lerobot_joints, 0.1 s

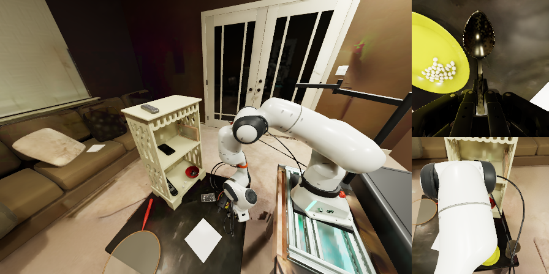R joints 9 68 1 -119 -149 149 -18, 368 48 69, 35 -19 -92, 9 98 -16, 9. Camera 255 553 967, 40 -76 -51, -90 -44 -4
{"j1.pos": 8.8, "j2.pos": 68.2, "j3.pos": 1.3, "j4.pos": -119.4, "j5.pos": -149.0, "j6.pos": 149.4, "j7.pos": -17.5, "grip.pos": 10}

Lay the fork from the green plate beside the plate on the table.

{"j1.pos": 10.4, "j2.pos": 71.6, "j3.pos": 1.2, "j4.pos": -115.5, "j5.pos": -148.3, "j6.pos": 150.9, "j7.pos": -20.6, "grip.pos": 0}
